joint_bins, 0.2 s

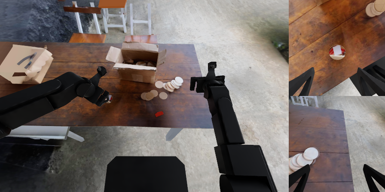R joints -6 8 0 -86 -1 0 36, 609 -275 124, 83 -10 -55, -3 -99 13, 99. L joints 34 -49 -65 102 54 14 -58, 506 218 136, 28 -18 -94, -56 -83 -1, 79. Torso joints 17. Base. Camera 218 23 641, 49 -1 -87, 0 -100 1

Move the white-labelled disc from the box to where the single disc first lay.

128 128 128 128 128 128 128 253 126 127 129 130 129 127 130 205 128 128 128 128
